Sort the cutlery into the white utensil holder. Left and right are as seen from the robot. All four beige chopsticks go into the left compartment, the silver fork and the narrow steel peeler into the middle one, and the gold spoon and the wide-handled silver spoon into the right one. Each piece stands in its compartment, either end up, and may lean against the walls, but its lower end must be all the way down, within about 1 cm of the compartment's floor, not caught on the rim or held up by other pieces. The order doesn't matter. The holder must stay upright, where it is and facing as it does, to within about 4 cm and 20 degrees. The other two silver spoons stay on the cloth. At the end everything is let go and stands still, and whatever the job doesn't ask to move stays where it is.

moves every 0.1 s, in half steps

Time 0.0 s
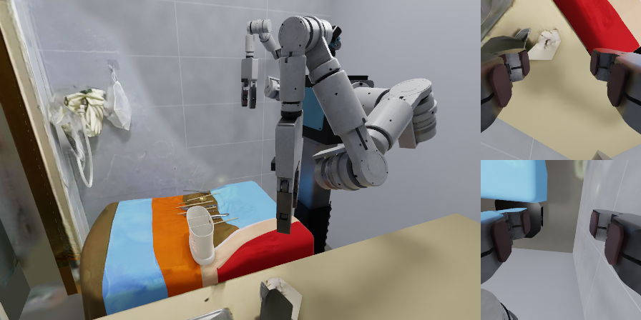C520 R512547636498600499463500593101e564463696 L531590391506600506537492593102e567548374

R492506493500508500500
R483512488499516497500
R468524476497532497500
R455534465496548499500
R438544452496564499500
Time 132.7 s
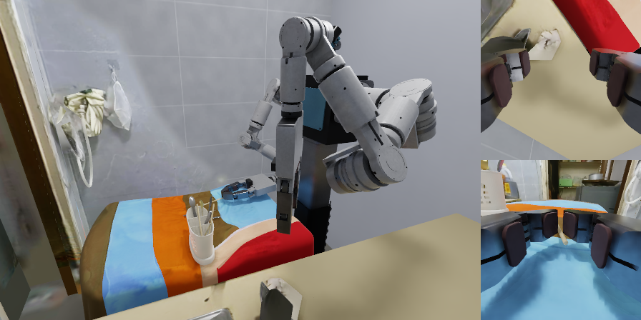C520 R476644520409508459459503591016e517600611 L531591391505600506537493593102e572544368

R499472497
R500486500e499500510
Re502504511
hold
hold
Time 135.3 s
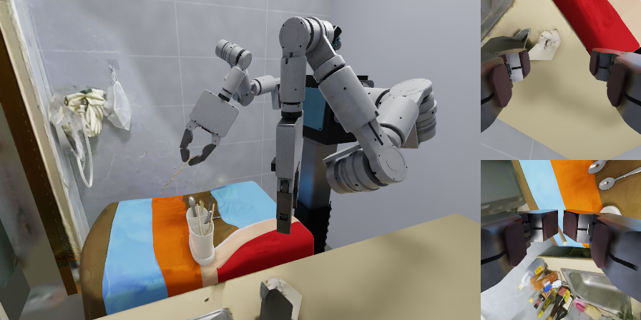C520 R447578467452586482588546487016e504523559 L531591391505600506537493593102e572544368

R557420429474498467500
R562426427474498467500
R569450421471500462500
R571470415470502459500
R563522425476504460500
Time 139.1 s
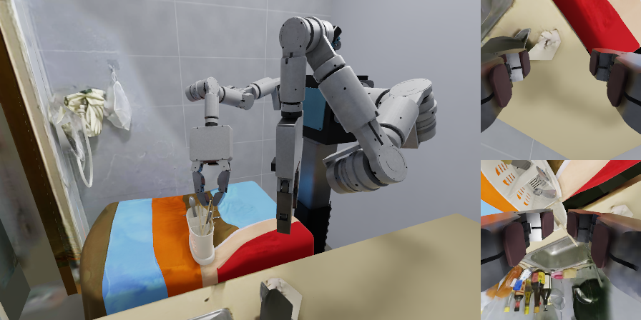C520 R471607434501588452597487478028e504530559 L531591391505600506537493593102e572544368

hold
hold
hold
hold
hold
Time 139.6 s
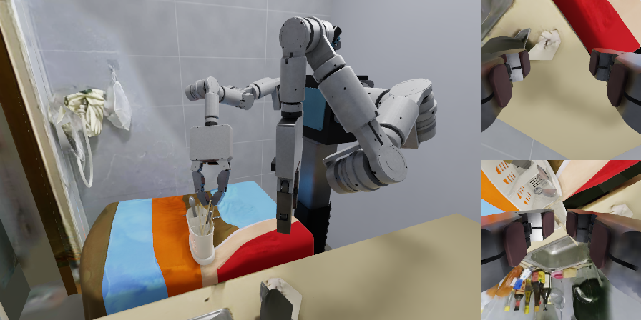C520 R471606434501588452597487478027e504530559 L531591391505600506537493593102e572544368

hold
hold
hold
R504490508
R507482517
R495462532497500501500
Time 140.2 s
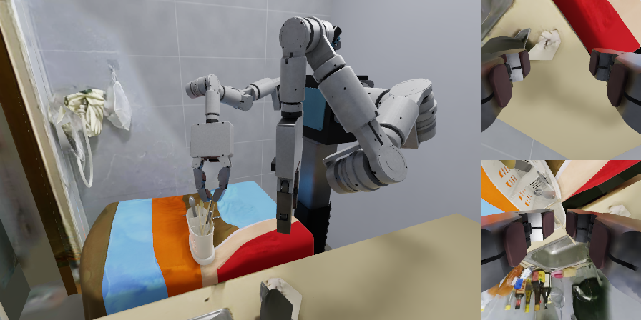C520 R472603437501588452597487478027e502533561 L531591391505600506537493593102e572544368

R484444545495500502500
R444446554492500504500
R413456564492500506500
R410470555494502504500
R420484546497502503500
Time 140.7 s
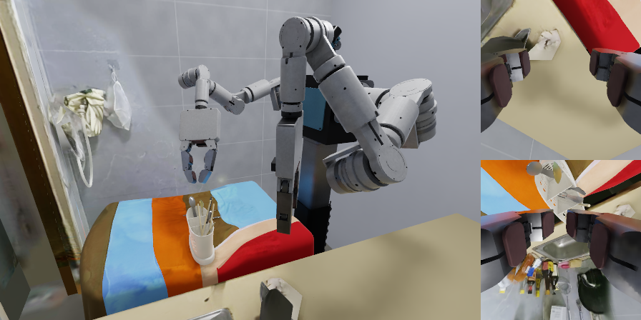C520 R456592451498585447597489479028e492538572 L531591391505600506537493593102e572544368

R447490530497502501540
R465494519498502499540
R484498509500500500540
R495500502500500500534
R500498500500500500514
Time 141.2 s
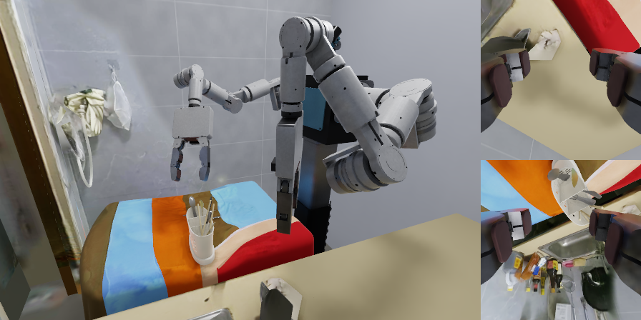C520 R450591455498585447597489478100e489537575 L531591391505600506537493593102e572544368

hold
hold
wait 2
R508500490501494504460
R515500482501490509460
R534498465501478520487
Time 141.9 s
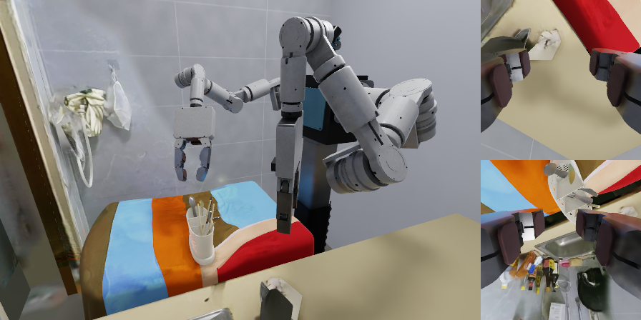C520 R453591452497584447599494484052e491537574 L531591391505600506537493593102e572544368

R547498451502464530490
R560502439505448544500
R567506433506436555500
R558508444505434557500e509502493
R543512458507434558500e497502508
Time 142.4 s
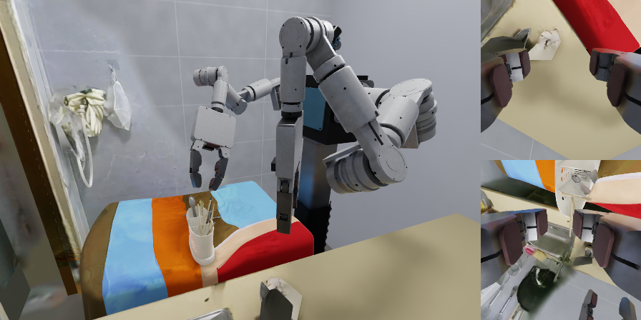C520 R468592436487583445584539538048e495538569 L531591391505600506537493593102e572544368

R523516478506444549500
R513514488503456539500
R506510494501472526500
R503514499502486513500e489498513
R500508500502494505500e490490509
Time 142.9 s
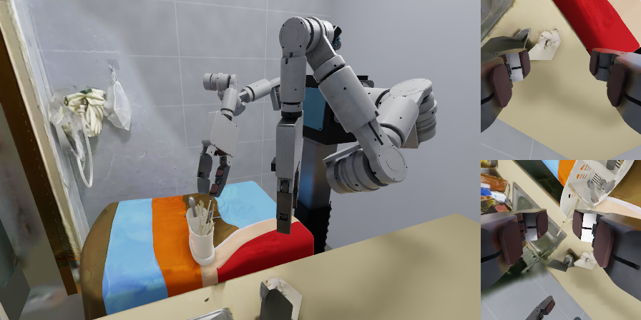C520 R471595433481580443555557561048e493540572 L531591391505600506537493593102e572544368

R497502503
hold
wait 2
R498508499
R498516499
R499520497
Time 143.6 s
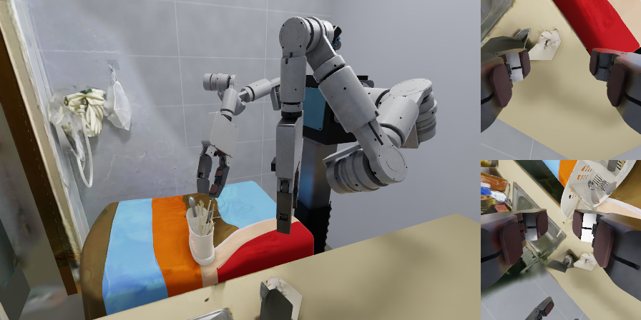C520 R470596433481580443555557561048e493539572 L531591391505600506537493593102e572544368

R497522497
R494520494
R493518489e498492499
R491512484e499486496
R486510485
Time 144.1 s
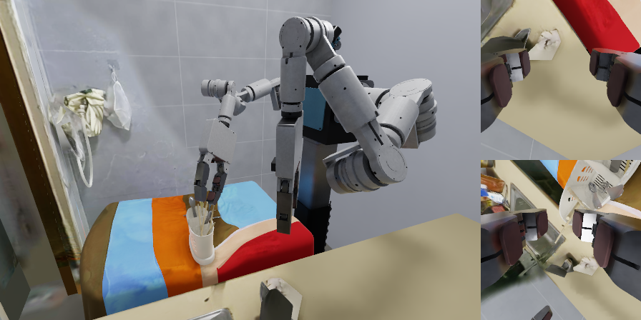C520 R468602430481580443555557561048e494539571 L531591391505600506537493593102e572544368

R490508481
R490508481
R490506481
R492506482
R491506484
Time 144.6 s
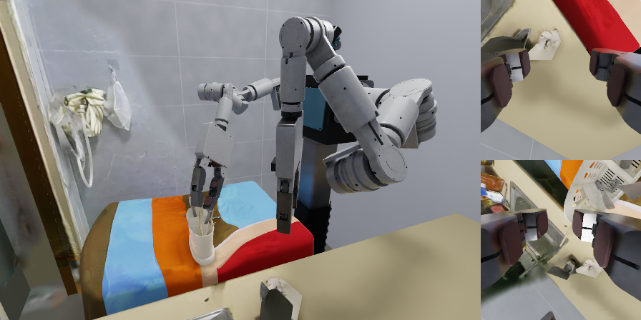C520 R466604425482580443555557562048e497537567 L531591391505600506537493593102e572544368

R493504485
R497500490e501486498
Re494492504
hold
hold
